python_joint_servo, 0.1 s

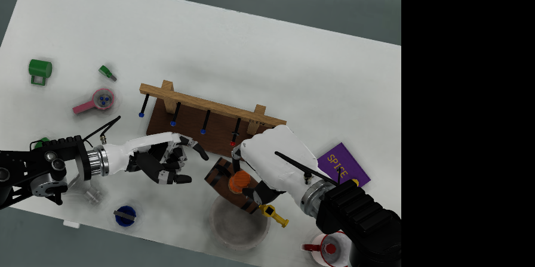R joints 76 -48 21 117 -63 23 -28, 316 -33 280, -46 55 -70, 77 64 -1, 26, tips -57 132 162, -66 180 181, -59 123 127, -78 125 114, -99 131 105. L joints -51 42 0 -96 16 -4 -14, 328 48 191, -17 -96 22, 79 -27 -55, 56, tips 5 108 197, 3 196 199, 20 129 150, 41 136 144, 62 141 138. Camera 199 -2 1002, 23 7 -97, 28 -96 0
right.servo_j([1.321, -0.833, 0.372, 2.043, -1.101, 0.400, -0.486])
right.gripper.move(0.026)
right.move_thumb(-0.057, 0.132, 0.162)
right.move_index(-0.066, 0.180, 0.181)
right.move_middle(-0.059, 0.123, 0.127)
right.move_ring(-0.078, 0.125, 0.114)
right.move_little(-0.099, 0.131, 0.105)
left.servo_j([-0.885, 0.724, -0.001, -1.668, 0.280, -0.078, -0.245])
left.gripper.move(0.056)
left.move_thumb(0.005, 0.108, 0.197)
left.move_index(0.003, 0.196, 0.199)
left.move_middle(0.020, 0.129, 0.150)
left.move_ring(0.041, 0.136, 0.144)
left.move_little(0.062, 0.141, 0.138)

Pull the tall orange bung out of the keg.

right.servo_j([1.314, -0.840, 0.372, 2.051, -1.101, 0.393, -0.484])
right.gripper.move(0.000)
left.servo_j([-0.906, 0.692, -0.005, -1.644, 0.310, -0.080, -0.255])
left.gripper.move(0.063)
left.move_index(0.003, 0.195, 0.199)
